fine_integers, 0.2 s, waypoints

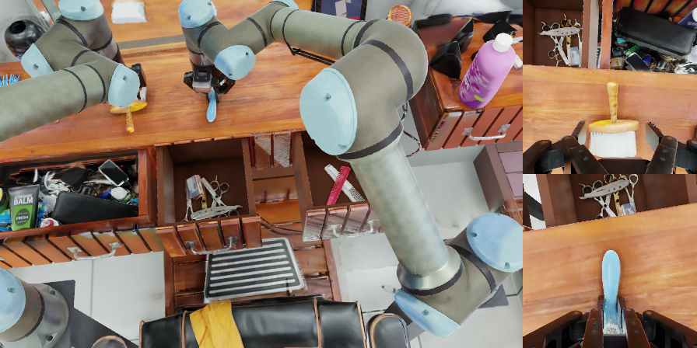R 541 47 219, -1 0 -100, 17 99 0, 19. L 507 267 302, 0 0 -100, -5 100 0, 78. Camera -260 -21 1334, 45 -3 -89, -11 -99 -2
54071,4689,21864,-2664,-31247,12,1933,50676,26674,30152,850,-31376,-58,7844

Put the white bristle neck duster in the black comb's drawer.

54083,4703,25348,-2707,-31260,-7,30,50676,26677,30140,827,-31371,-65,7815
